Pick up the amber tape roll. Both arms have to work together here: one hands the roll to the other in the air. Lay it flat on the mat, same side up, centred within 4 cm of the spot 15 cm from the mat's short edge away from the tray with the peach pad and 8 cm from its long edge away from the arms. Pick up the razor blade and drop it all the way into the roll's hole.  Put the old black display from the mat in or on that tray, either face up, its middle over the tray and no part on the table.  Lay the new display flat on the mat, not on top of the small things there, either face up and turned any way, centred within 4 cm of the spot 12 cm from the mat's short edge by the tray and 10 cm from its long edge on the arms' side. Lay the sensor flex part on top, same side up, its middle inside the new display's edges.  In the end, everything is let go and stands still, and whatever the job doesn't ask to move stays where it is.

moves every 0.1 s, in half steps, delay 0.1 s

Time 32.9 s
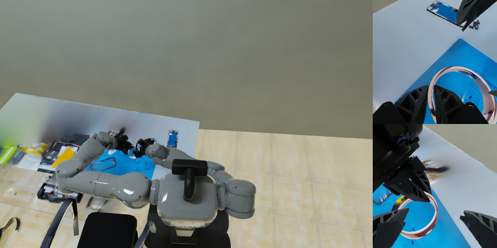C557 R428784392441563550565500576080e540747334 L415796397549582530553500415006e385697312

hold
hold
hold
R487516511500500500460
R477528519500500500460
R479532521500500500468
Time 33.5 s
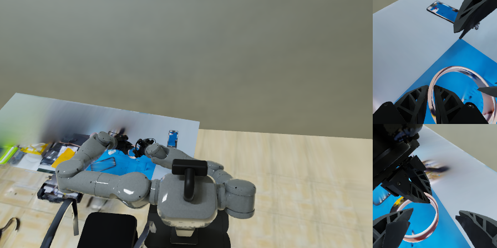C557 R426786393441563550565500576057e539747335 L415796397549582530553500415006e385697312

R487518511500500500487
R494518508
R490516507
R492520508
R494516506
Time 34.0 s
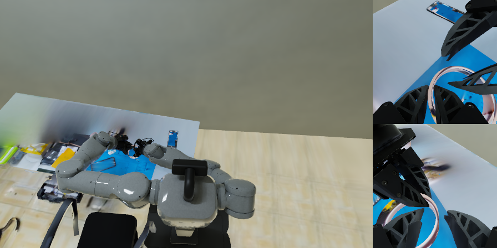C557 R423792396441563550565501576036e535745336 L415796397549582530553500415006e385697312

R494512504
R494510504
R494508504
R496510504
R496510504
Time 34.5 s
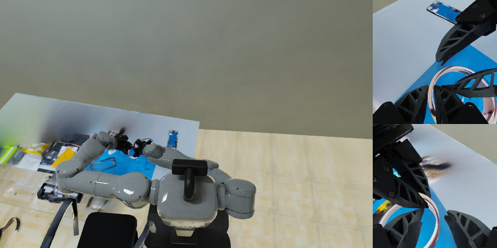C557 R422795397441563550565500576036e532744336 L415796397549582530553500415006e385697312

R498506502e498490510
R498502500500500500465e500492510
R502500504502500498465
R504502502500500498479
R500500498500500500493
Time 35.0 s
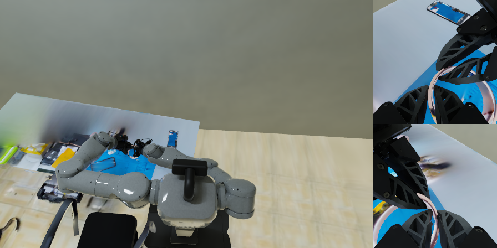C557 R421796397441563550565500576008e532742337 L415796397549582530553500415006e385697312

R500500498500500500493
R498502498500500500493
R498502498
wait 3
L502500500500500500528
L502500500500500500528
L500500500500500500521
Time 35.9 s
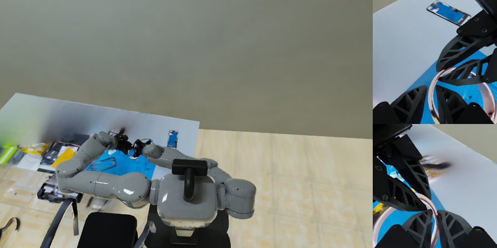C557 R421796397441563551565500576008e532742337 L416796397549582530553500415021e385697312

hold
hold
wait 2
R502510502 L496496498
R502522502 L494490496
R502532500 L492486496
